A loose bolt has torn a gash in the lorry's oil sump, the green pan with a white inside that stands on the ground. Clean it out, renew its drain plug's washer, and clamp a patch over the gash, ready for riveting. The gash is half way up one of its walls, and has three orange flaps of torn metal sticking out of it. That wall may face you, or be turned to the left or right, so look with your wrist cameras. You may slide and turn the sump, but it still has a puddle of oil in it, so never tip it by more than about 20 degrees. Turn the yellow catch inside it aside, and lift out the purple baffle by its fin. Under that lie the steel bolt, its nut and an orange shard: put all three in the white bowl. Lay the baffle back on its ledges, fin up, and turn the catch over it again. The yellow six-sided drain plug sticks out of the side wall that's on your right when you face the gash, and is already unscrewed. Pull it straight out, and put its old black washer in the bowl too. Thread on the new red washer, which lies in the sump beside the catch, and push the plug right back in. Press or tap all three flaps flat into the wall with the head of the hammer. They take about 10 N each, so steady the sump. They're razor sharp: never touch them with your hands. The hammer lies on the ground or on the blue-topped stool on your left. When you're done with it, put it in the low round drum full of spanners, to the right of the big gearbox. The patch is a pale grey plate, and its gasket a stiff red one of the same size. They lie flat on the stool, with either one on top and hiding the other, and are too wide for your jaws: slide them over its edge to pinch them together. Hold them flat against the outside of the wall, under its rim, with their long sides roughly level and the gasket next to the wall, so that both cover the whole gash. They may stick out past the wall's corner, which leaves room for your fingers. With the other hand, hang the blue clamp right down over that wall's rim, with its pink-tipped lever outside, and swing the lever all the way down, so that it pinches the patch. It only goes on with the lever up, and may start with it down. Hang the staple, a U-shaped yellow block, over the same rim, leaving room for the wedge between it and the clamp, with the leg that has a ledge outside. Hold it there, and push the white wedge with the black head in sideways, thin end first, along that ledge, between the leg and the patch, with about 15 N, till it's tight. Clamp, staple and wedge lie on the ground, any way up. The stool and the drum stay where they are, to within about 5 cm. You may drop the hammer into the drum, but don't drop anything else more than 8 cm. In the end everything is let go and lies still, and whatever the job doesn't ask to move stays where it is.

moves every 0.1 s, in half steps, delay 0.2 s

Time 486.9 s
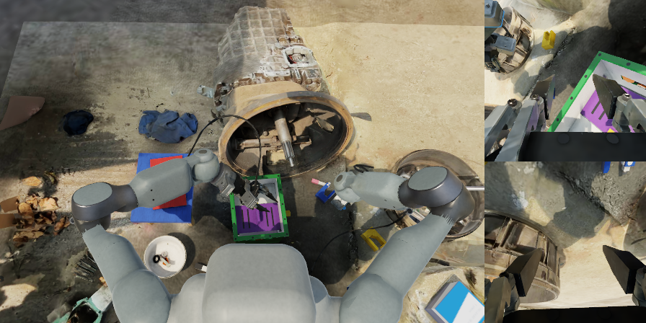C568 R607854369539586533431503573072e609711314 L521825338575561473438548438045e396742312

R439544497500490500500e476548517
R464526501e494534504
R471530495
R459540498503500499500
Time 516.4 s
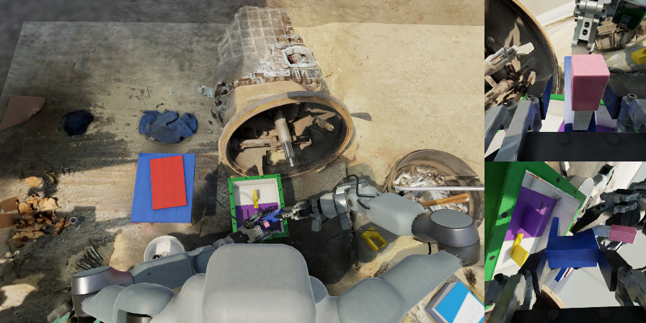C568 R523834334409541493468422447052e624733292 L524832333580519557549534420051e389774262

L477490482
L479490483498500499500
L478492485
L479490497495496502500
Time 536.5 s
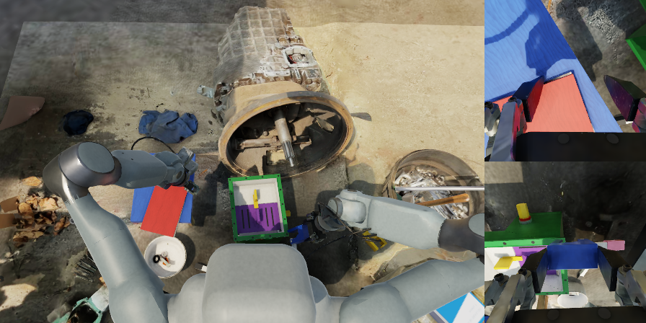C568 R547833317470595495511498401052e632707283 L442841361507599512583501444059e403688320

L502478472504514502460
L496498467503512504471
L497496470503512504488
L500494473504512502500
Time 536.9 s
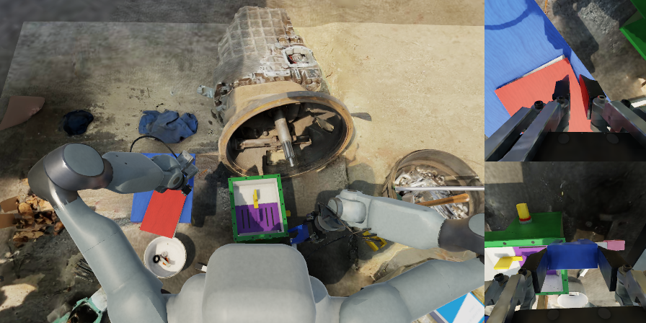C568 R547833317470595495511498401052e632707283 L442834355506599513577504436000e401681316

L497494474504512502500
L498496472503512504500
L500496473503512504500
L500494473503512504500
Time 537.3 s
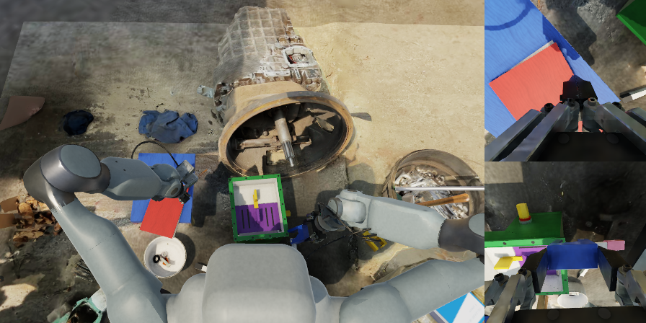C568 R547833317470595495511498401052e632707283 L441834349504599514570507429000e401680315

L498494472503512504500
L500496473504512502500e487498489
L500496473502512501500e486500489
L499496471501510503500
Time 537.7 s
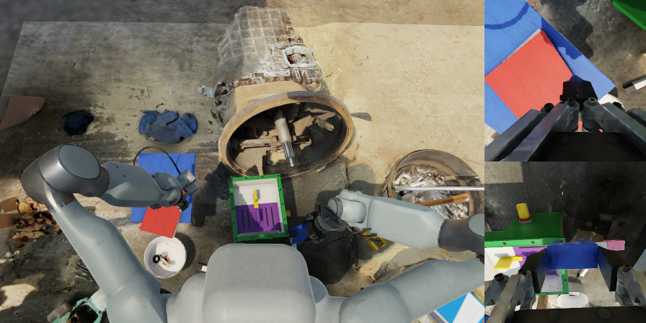C568 R547833317470595495511498401052e632707283 L440834343503599516564510423000e400678314

L498494472503512504500
L500496471503514504500
L500496473503512504500
L500496473504512502500e491498491
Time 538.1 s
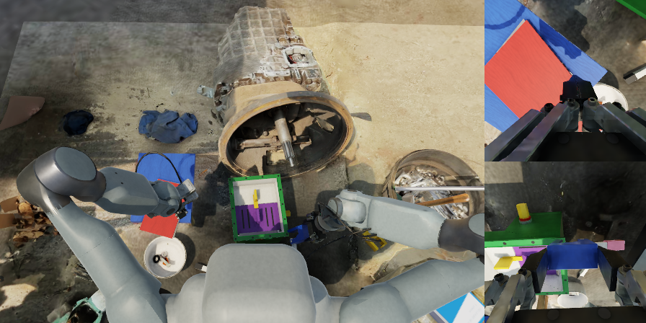C568 R547833317470595495511498401052e632707283 L439834337502599517556513418000e399678313

L500494473504512502500e487498489
L499496471503510504500
L500496473503512504500
L499498471501512503500
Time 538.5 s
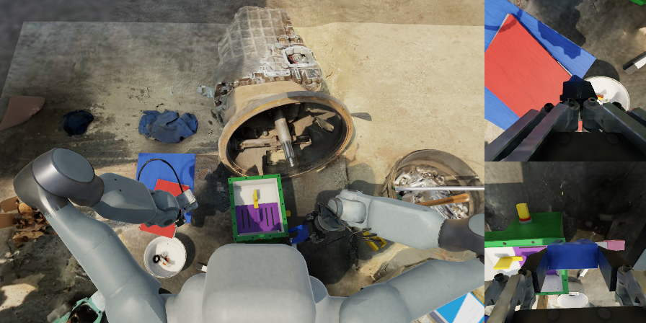C568 R547833317470595495511498401052e632707283 L439833332501598519549516414000e398678312

L498498472504512502500
L500498473504512502500
L500498471501512503500
L501508480501510503500
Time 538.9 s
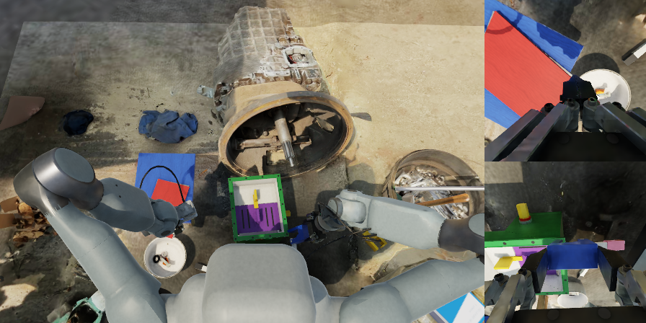C568 R547833317470595495511498401052e632707283 L438833326501598520541518411000e398678312

L502520487e492526507
L501526489502504501500e489534508
L501526494
L502528492500504500500
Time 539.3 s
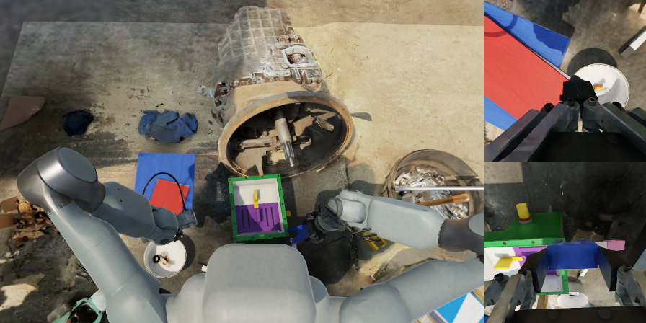C568 R547833317470595495511498401052e632707283 L437837323500598521536519409000e398681314

L501526494
L502524496502504501500
L494518499
L486510502
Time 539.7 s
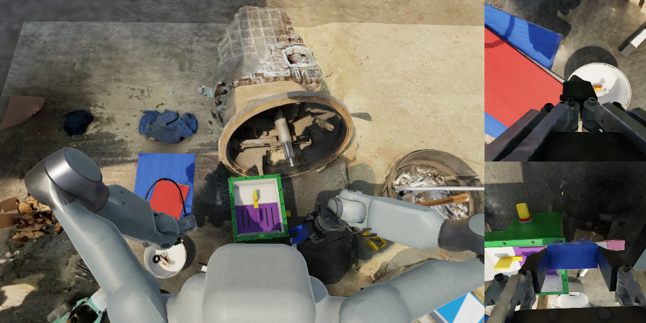C568 R547833317470595495511498401052e632707283 L437842320499598521534520408000e398686316

L482504505
L484500506
L483498507e479498483
L481498507e477498482
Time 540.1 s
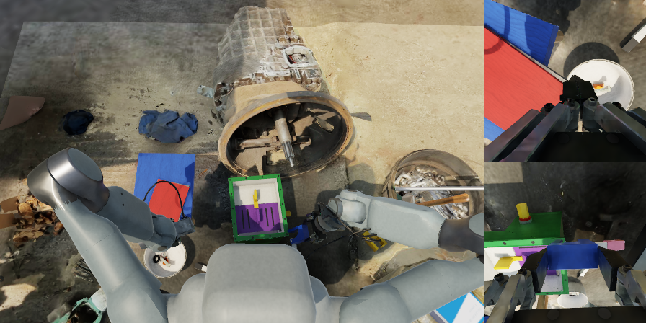C568 R547833317470595495511498401052e632707283 L434844320500598520533519408000e397688316

L484498506
L488498507
L488496507
L488496507
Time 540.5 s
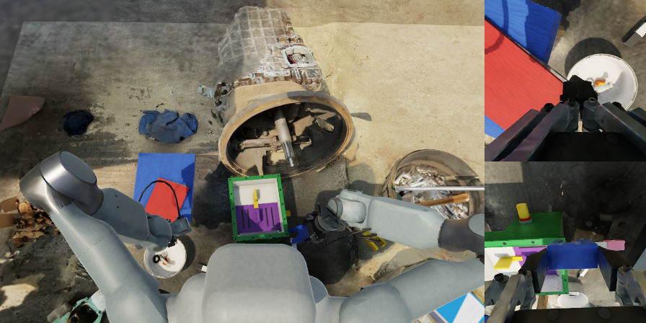C568 R547833317470595495511498401052e632707283 L431844320500598520533519408000e395688314

L489498508e481500484
L489498508e477502482
L491496509
L491496509
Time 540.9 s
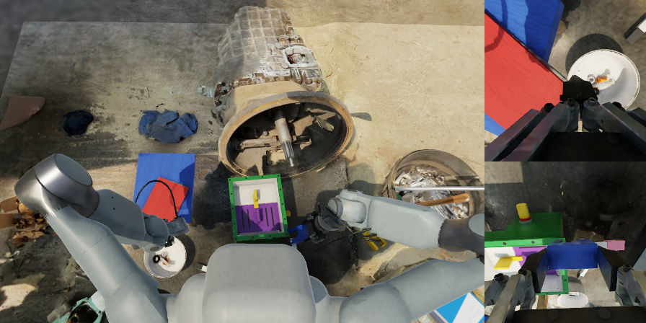C568 R547833317470595495511498401052e632707283 L429844320500598520533519408000e393687312

L489498508
L489498508
L488498507e480500482
L489496508e477502478
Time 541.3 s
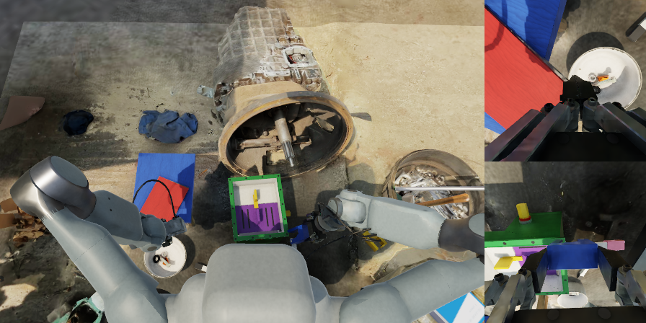C568 R547833317470595495511498401052e632707283 L427844320500598520533519408000e391687310

L492496507
L493496510
L497498507
L498498508
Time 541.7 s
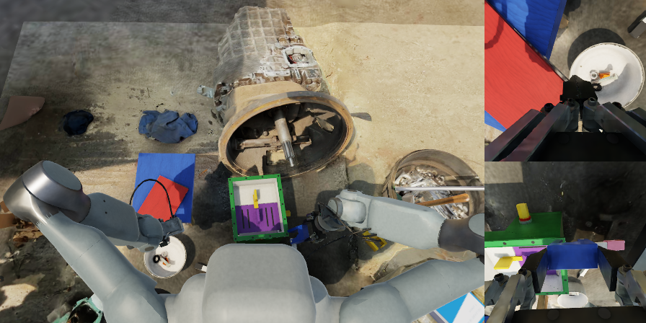C568 R547833317470595495511498401052e632707283 L425844320500598520533519408000e388687308

L501498507e491502491
L501498507e491502491
L501498507
L500498504
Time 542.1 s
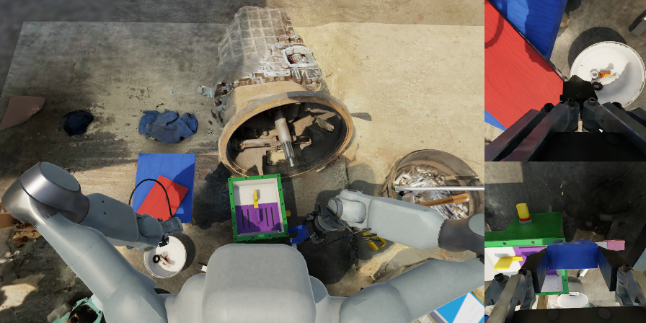C568 R547833317470595495511498401052e632707283 L425844320500598521533520408000e388687307

L501498503
hold
hold
hold
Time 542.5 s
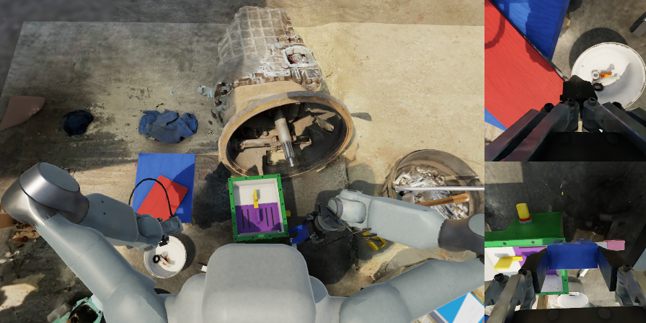C568 R547833317470595495511498401052e632707283 L425844321500598521533520408000e387687306

hold
L511472477507504499528
L523446451512506499528
L521462439509506500522
L512486452511508501506e467522471
L502500459511508501500e465536472
L503502457509506500500
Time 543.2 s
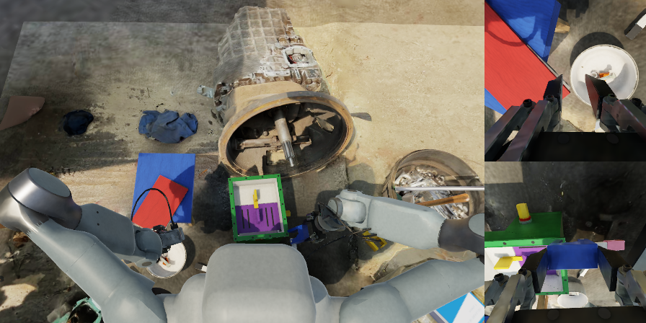C568 R547833317470595495511498401052e632707283 L428836315500595532527531409027e383686302

L499502464509504500500
L500502462511506501500
L499502460513508502500
L499504455513508502500
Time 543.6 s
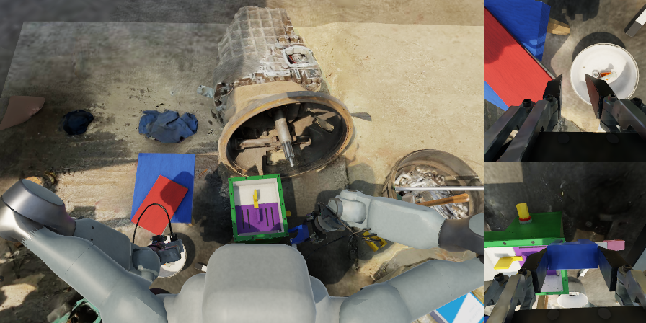C568 R547833317470595495511498401052e632707283 L428836310502591542523541411027e378693298

L497504461511506501500
L492506465517506502500
L489506472528510502500
L482514473530510503500
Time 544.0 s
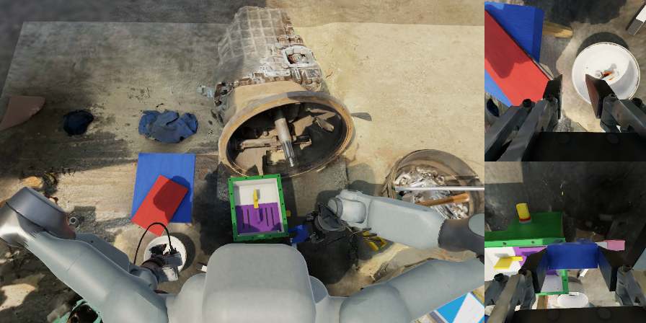C568 R547833317470595495511498401052e632707283 L428835305505584554517553417027e375704295

L479516483531508504500
L477516493533508505500e466574424
L474518499531508504500e471566422
L466518506533504505500
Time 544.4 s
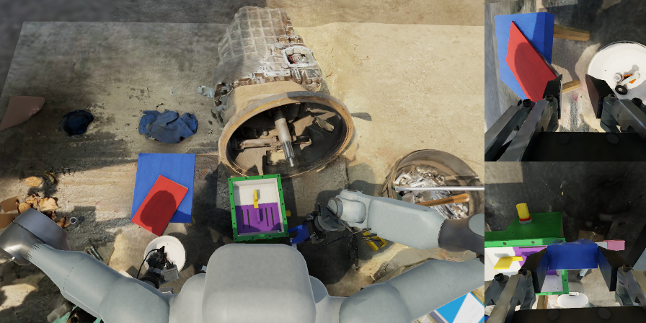C568 R547833317470595495511498401052e632707283 L426835303509567573510573432027e370720288

L474516512533506505500
L486516502519506502500e496536467
L486514506517504502500e491528458
L476510513523502502500
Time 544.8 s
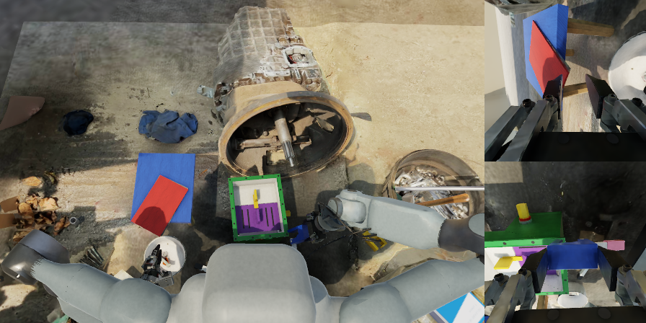C568 R547833317470595495511498401052e632707283 L421837306511548587506587451027e368732277

L483512512521504503500
L480514508518504504500
L483510512519504502500
L480512510519502502500e496526443
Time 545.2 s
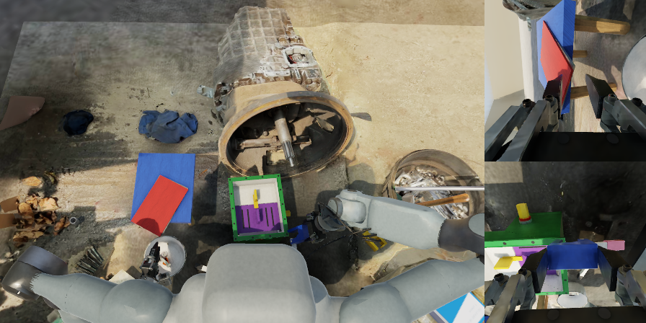C568 R547833317470595495511498401052e632707283 L419838309513536592504593463027e367737269

L483510507516500503500e498524448
L480510504512500503500
L488508507513502502500
L490508506513502502500
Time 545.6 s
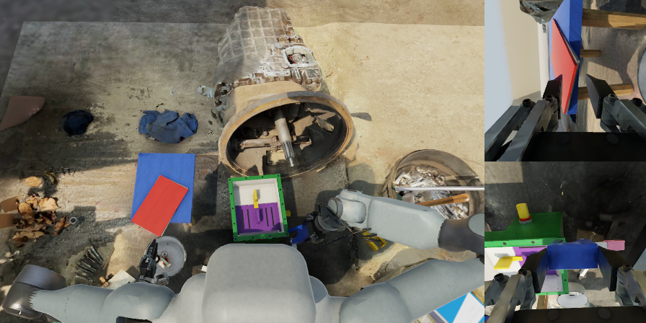C568 R547833317470595495511498401052e632707283 L416839312515523596502597477027e367743259

L489508504511502501500
L489508504509500500500
L491508505508500502500
L495506502506500501500
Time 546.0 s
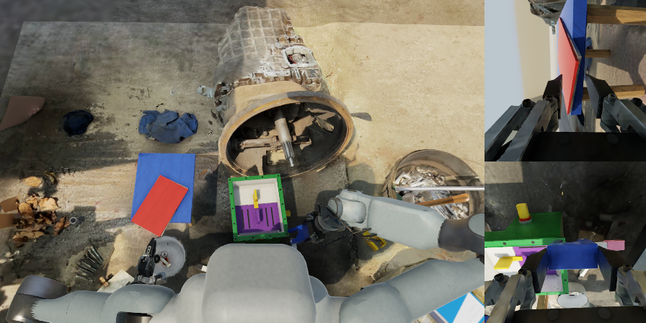C568 R547833317470595495511498401052e632707283 L415840314516516598502599484027e368746255

L493506501506502501500
L495506502508502502500
L492508503508500502500
L492508503509500500500
